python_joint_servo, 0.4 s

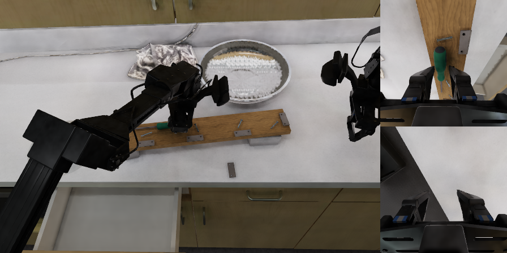R joints -19 27 17 0 46 -81, 375 -438 135, -1 0 -100, 87 -49 -1, 62. L joints -35 67 -50 14 73 56, 505 -1 80, 12 19 -97, -99 11 -10, 32. Camera -6 -18 715, 61 -3 -79, -13 -99 -6
right.servo_j([-0.334, 0.475, 0.298, -0.002, 0.808, -1.422])
right.gripper.move(0.062)
left.servo_j([-0.613, 1.161, -0.869, 0.245, 1.282, 0.975])
left.gripper.move(0.032)

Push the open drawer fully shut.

right.gripper.move(0.063)
left.servo_j([-0.613, 1.165, -0.871, 0.245, 1.281, 0.977])
left.gripper.move(0.046)
